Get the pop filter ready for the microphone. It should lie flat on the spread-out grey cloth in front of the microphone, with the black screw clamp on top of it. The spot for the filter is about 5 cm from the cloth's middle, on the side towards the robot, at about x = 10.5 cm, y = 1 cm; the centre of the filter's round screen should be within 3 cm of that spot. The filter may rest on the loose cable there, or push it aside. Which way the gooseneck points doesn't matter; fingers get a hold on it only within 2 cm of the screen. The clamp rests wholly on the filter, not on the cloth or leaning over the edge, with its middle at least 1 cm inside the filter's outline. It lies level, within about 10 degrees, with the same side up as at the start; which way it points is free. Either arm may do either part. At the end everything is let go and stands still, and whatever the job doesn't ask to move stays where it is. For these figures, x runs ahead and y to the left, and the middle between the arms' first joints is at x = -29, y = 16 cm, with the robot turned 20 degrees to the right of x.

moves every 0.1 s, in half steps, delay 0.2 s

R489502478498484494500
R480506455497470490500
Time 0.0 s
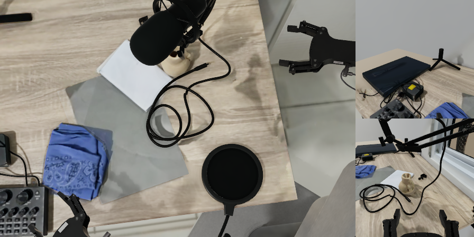C575 R555710346407528526527501596070e663661272 L439711263427528562565500576070e554700176

R476506448499464486495
R476508448499464486495
R477508445500462487494
R477508445502462486500
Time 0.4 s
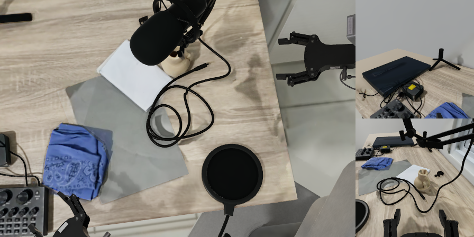C575 R551711338407535506508502600068e665659280 L439711263427528562565500576070e554700176

R475508446502462486495e498508561
R474508445503462488500e495510564
R474508445506462488495
R476510441506462488500
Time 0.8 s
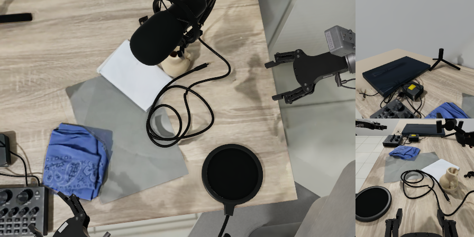C575 R547714326412545482481502598062e666659293 L439711263427528562565500576070e554700176

R477510442506462488495
R477512442506462488500
R476512441507462490500
R478512439508460491500
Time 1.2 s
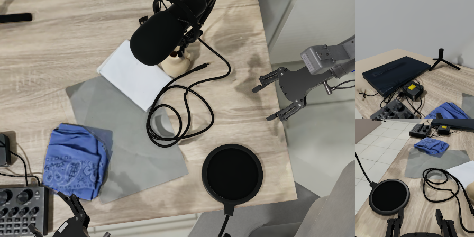C575 R543717315424553462456502590056e663660308 L439711263427528562565500576070e554700176

R479514441508460491495
R480514443510462490495
R480516443511462492494
R477516442512462493500
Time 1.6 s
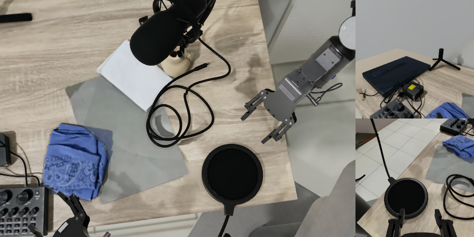C575 R539720302441561447434502575053e655660326 L439711263427528562565500576070e554700176

R477518445514462495495
R475514446513460498500
R470512445512462499495
R467512442512464499500
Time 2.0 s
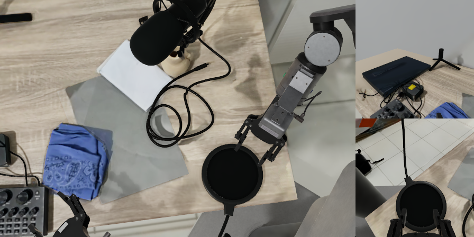C575 R537725290462569438416502554047e640664340 L439711263427528562565500576070e554700176

R471510444510468500495
R474508452508472501500
R480508460506476501500e430516517
R486502478503488500500e455494523
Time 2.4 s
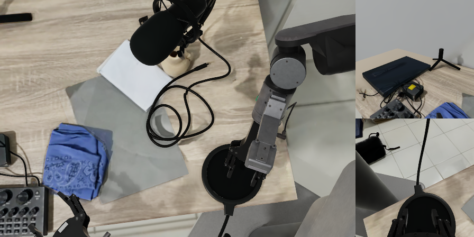C575 R533729279479575437405501532041e625677341 L439711263427528562565500576070e554700176

R490504487506490501500
R494508485506488501500
R493506480503488500500
R494504485503492500500e466492515
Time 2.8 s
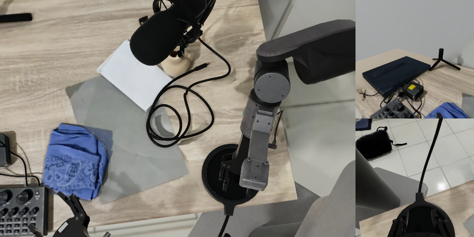C575 R531730273486577437402500522040e615679344 L439711263427528562565500576070e554700176

R493504488503492500500e468484521
R495506494504492499500
R494504492503494500500
R496504491503494500500
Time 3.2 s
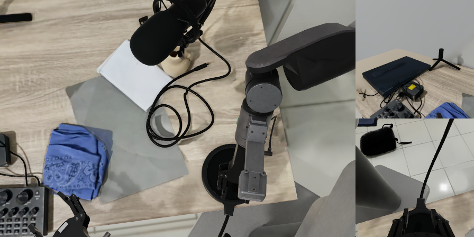C575 R530731270490578438401500516040e609679345 L439711263427528562565500576070e554700176

R496504491503494500500e475488513
R496502495e481486514
R498500504
hold
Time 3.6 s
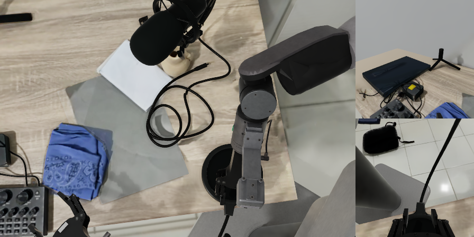C575 R530732268493578438401500511040e606679346 L439711263427528562565500576070e554700176

hold
hold
R496518491
R493532480
R496528481
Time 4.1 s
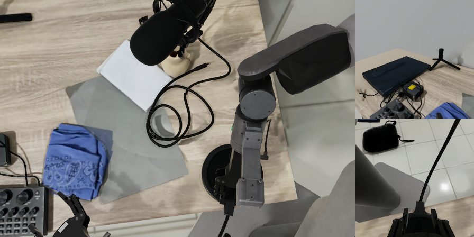C575 R529733268493579439401500511040e605678347 L439711263427528562565500576070e554700176

R498524484
R498524487e487500502
R500524487e485496503
R498518494
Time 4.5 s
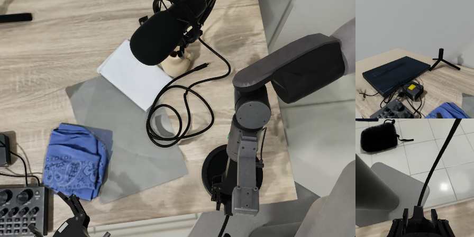C575 R528738265493579439401500512040e603680345 L439711263427528562565500576070e554700176

R498512497
R498510494
R499512496
R501512494
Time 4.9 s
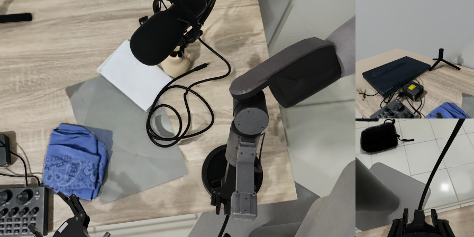C575 R528741264493579439401500511040e601680345 L439711263427528562565500576070e554700176

R501514494
R500512493
R499508496499500498460
R499504498500500500460
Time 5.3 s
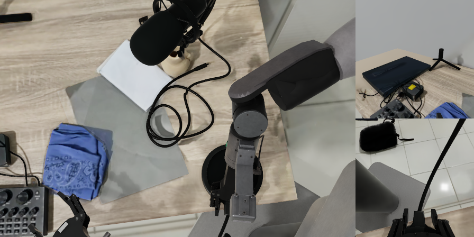C575 R528743263493579439401500511040e601681345 L439711263427528562565500576070e554700176

R502502499500500500473
R502500499500500500484
R502500499500500500484e496494505
R502500499500500500484
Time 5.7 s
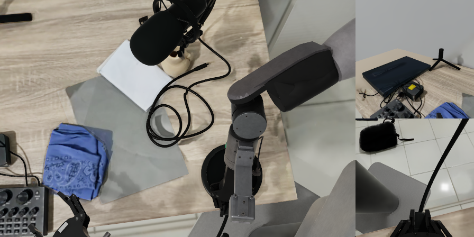C575 R528744262493579439401500512018e601681344 L439711263427528562565500576070e554700176

hold
hold
hold
hold
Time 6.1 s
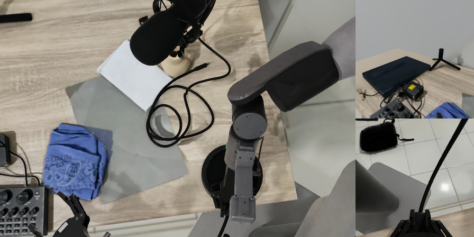C575 R528744262493579439401500512018e600680345 L439711263427528562565500576070e554700176

R491472512500508500490
R481444521500516500490
R464446539501526502490
R457462546501534502490
R460480550501536502490
R463486547498536501490
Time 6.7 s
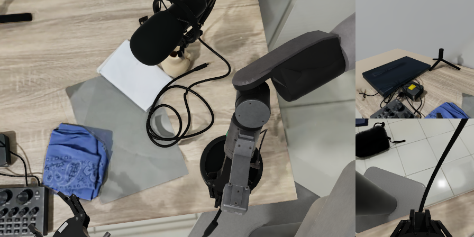C575 R523736268484579441403501526018e603678347 L439711263427528562565500576070e554700176

R463492547498536501490
R462496546500536500490
R461496541499536498490
R460496537500536500490
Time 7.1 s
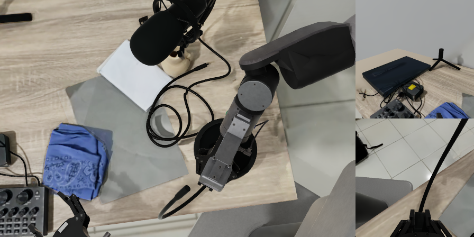C575 R514733278469579447414500551018e608678346 L439711263427528562565500576070e554700176

R458498534498536501490
R459498528497536500490
R457500529497536500490
R455498526498536501490
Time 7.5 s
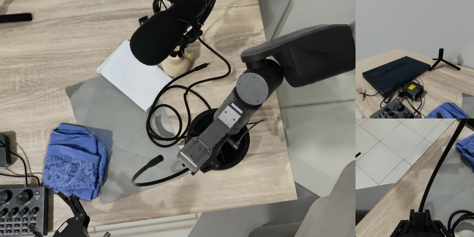C575 R506732287456579458430499572018e610681343 L439711263427528562565500576070e554700176

R456500525498536501490
R455498520497536500490
R455500520497536500490
R451500518497536502490
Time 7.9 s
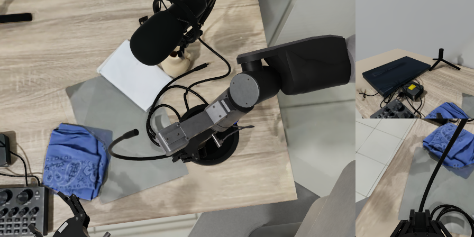C575 R496732294446579472452499588018e608689334 L439711263427528562565500576070e554700176

R451502518496538501490
R453502517497538500490
R451502514497536500490
R450502520500534500490
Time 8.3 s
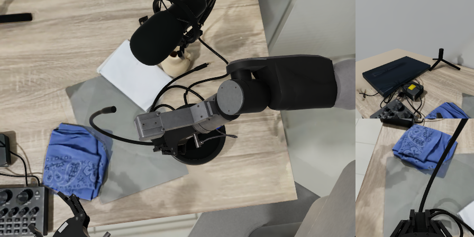C575 R487733299440579487478499597018e603698322 L439711263427528562565500576070e554700176

R448500521500534503490
R450502517498536501490
R452506516497538500490
R451508511496536501490
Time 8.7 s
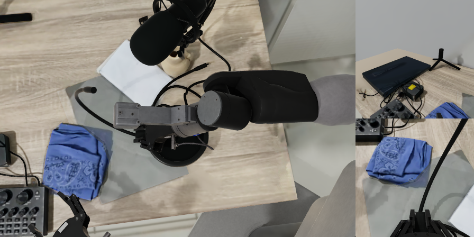C575 R477733304439579504504499600018e594701313 L439711263427528562565500576070e554700176

R450512512497536502490e449502441
R457516512497534500490e450496460
R470508507499520498490
R477510502498514501490
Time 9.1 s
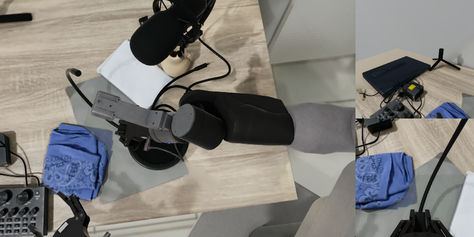C575 R468736309442579519530499595018e584703300 L439711263427528562565500576070e554700176

R482518509498514501490
R483520507500512500490e483494517
R486514508500510500490e484492529
R487510510503506500490
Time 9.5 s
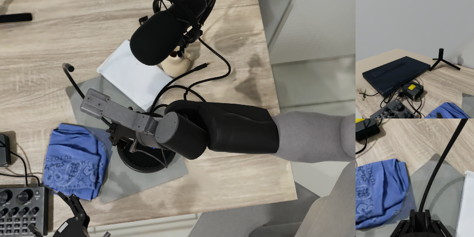C575 R463739310444579525541500591018e579702297 L439711263427528562565500576070e554700176

R492506506
R496508501
R497508500e497494530
R499512498e497492537
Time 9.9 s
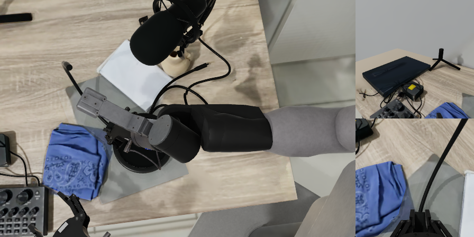C575 R462741311445579527545500589018e577701300 L439711263427528562565500576070e554700176

R499510508
R499506506
R501506502
R501504502e498496511
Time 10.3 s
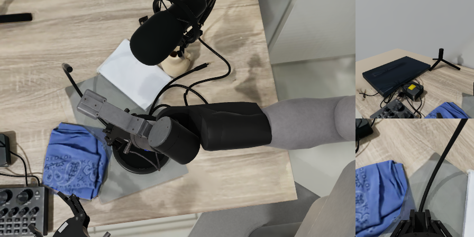C575 R461742311445579527545500590018e576700305 L439711263427528562565500576070e554700176

R501504502e498496511
hold
hold
hold
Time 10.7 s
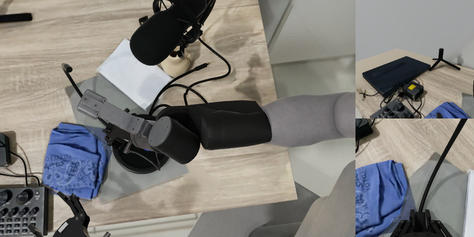C575 R461743311445579527544500590018e576700306 L439711263427528562565500576070e554700176

hold
R501502502500502500520
R500502500500502500520
R502500499500500500516
hold
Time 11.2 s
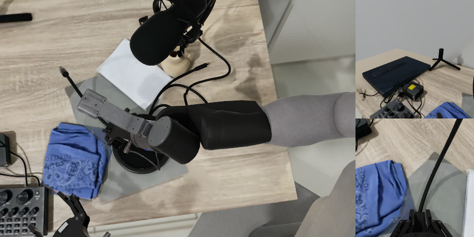C575 R461743311445579528545500589026e576700306 L439711263427528562565500576070e554700176

hold
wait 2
R505480494
R513462490
R523448483498500501508
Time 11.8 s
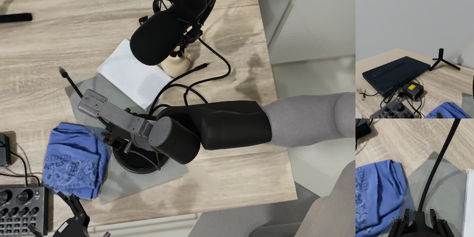C575 R461743311445579528545500589036e576700306 L439711263427528562565500576070e554700176

R533444478498500501508
R521466485498500501506e510504497
R506490491e502498509
hold
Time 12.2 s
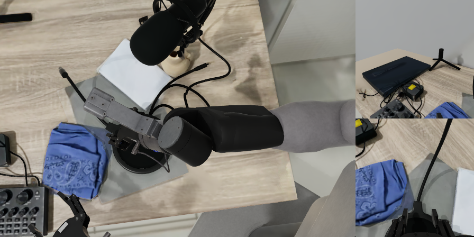C575 R467733308445579528545500589043e579702303 L439711263427528562565500576070e554700176

hold
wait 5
R501500532504512505500
R504500562506522508500
R505504568508522507500
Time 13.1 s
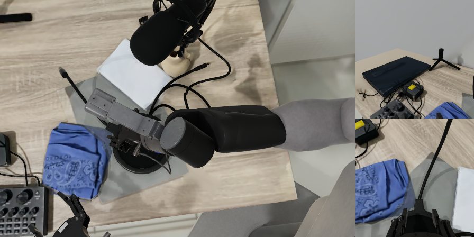C575 R467732309445578529546500589044e579701304 L439711263427528562565500576070e554700176

R507506567508522507500
R508508571508524507500
R506508565509522506500
R506508565509524506505
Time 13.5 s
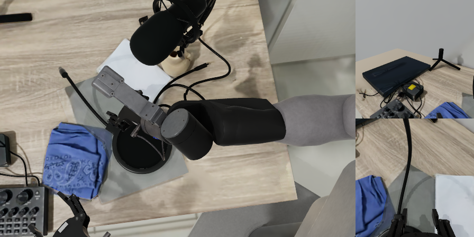C575 R467732322446573542560499580044e581701306 L439711263427528562565500576070e554700176

R505506571509526506505e494500489
R505504564509522506500e493500488
R506506558508522507500
R506510565509526506500
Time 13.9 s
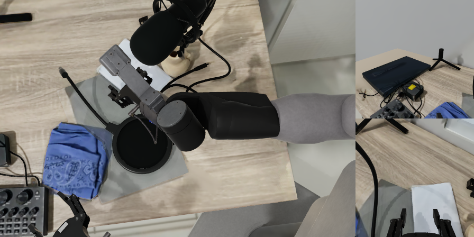C575 R468732337451567556573497568048e580701306 L439711263427528562565500576070e554700176

R505508561508522504500
R504506559510522503500
R506504562511524504500
R503504555508520504500
